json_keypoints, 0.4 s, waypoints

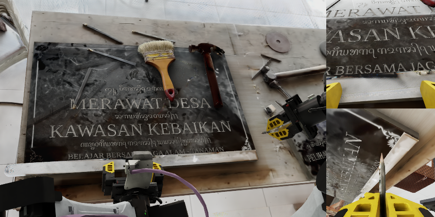R 325 -402 136, -4 44 -90, -82 -53 -22, 6. L 244 -68 31, 90 8 -43, 9 -100 0, 84. Camera 2 7 719, 51 -19 -84, -1 -98 22
{"right": {"points": [329.9, -454.3, 243.6, 335.7, -395.2, 138.5, 314.9, -408.8, 132.8]}, "left": {"points": [136.4, -78.1, 82.7, 249.1, -119.9, 31.1, 239.3, -16.2, 31.0]}}

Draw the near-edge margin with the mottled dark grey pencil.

{"right": {"points": [304.2, -428.7, 279.4, 312.7, -378.8, 170.1, 304.6, -395.9, 163.5]}, "left": {"points": [141.7, -78.2, 128.8, 252.7, -122.8, 75.4, 246.4, -18.0, 78.1]}}
